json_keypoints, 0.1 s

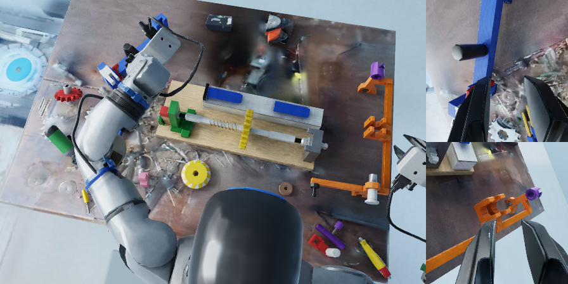R 287 -266 157, 72 46 -52, 69 -37 62, 23. L 384 266 98, 48 27 -83, -36 -81 -47, 29. Camera -1 41 859, 31 6 -95, 19 -98 0
{"right": {"points": [201.1, -320.9, 219.9, 272.3, -257.8, 143.7, 301.9, -273.6, 170.2]}, "left": {"points": [326.2, 233.2, 198.0, 375.7, 246.4, 86.8, 393.1, 285.6, 109.8]}}

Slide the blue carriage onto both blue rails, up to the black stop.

{"right": {"points": [201.2, -320.9, 220.1, 272.4, -257.8, 143.9, 301.8, -273.4, 170.3]}, "left": {"points": [324.7, 239.2, 201.2, 388.0, 254.5, 97.4, 395.9, 297.6, 120.4]}}
